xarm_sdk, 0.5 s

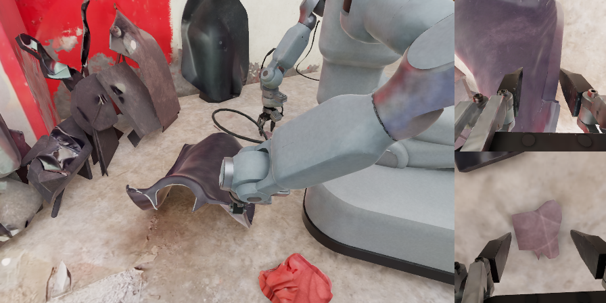R 278 -352 18, 1 0 -100, 60 80 1, 68. L 232 361 239, 28 -49 -83, -23 80 -55, 38. Camera 62 915 849, 25 -76 -60, -95 -32 0
right.set_servo_cartesian([278.1, -351.8, 17.9, 179.4, 0.4, 143.3])
right.set_gripper_position(566)
left.set_servo_cartesian([231.5, 360.9, 238.5, -146.4, 6.4, -159.5])
left.set_gripper_position(317)

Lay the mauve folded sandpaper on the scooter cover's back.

right.set_servo_cartesian([276.5, -353.7, 15.0, 179.8, 0.2, 143.1])
right.set_gripper_position(54)
left.set_servo_cartesian([210.6, 392.5, 285.5, -146.8, 6.9, -159.6])
left.set_gripper_position(325)
